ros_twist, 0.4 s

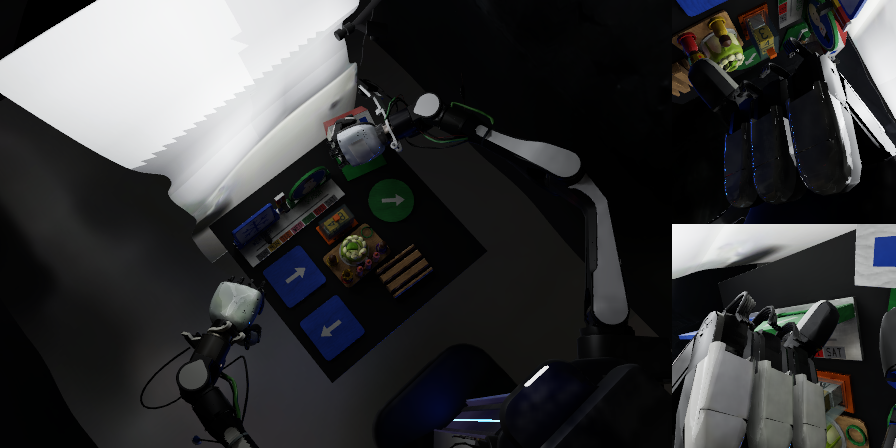R 626 -162 132, 20 0 -98, -23 -97 -4, 26, tips 40 97 67, 43 45 73, 23 74 5, 38 72 -9, 49 71 -26. L 440 271 160, -48 -39 -78, 63 -78 1, 18, tips 34 -95 73, 35 -49 74, 17 -76 7, 31 -76 -4, 42 -79 -24. Camera 215 248 1392, 21 -19 -96, -68 -74 0

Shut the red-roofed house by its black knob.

right_twist: {linear: {x: 0.041, y: -0.055, z: 0.009}, angular: {x: -0.09, y: -0.19, z: -0.09}}
right_gripper: {position: 0.032}
right_thumb: {thumb_x: 0.000, thumb_y: 0.000, thumb_z: 0.000}
right_index: {index_x: 0.000, index_y: 0.000, index_z: 0.000}
right_middle: {middle_x: 0.000, middle_y: 0.000, middle_z: 0.000}
right_ring: {ring_x: 0.000, ring_y: 0.000, ring_z: 0.000}
right_little: {little_x: 0.000, little_y: 0.000, little_z: 0.000}
left_twist: {linear: {x: 0.000, y: 0.000, z: 0.000}, angular: {x: 0.00, y: 0.00, z: 0.00}}
left_gripper: {position: 0.021}
left_thumb: {thumb_x: 0.000, thumb_y: 0.000, thumb_z: 0.000}
left_index: {index_x: 0.000, index_y: 0.002, index_z: 0.001}
left_middle: {middle_x: 0.000, middle_y: 0.000, middle_z: 0.000}
left_ring: {ring_x: 0.000, ring_y: 0.000, ring_z: 0.000}
left_little: {little_x: 0.000, little_y: 0.000, little_z: 0.000}
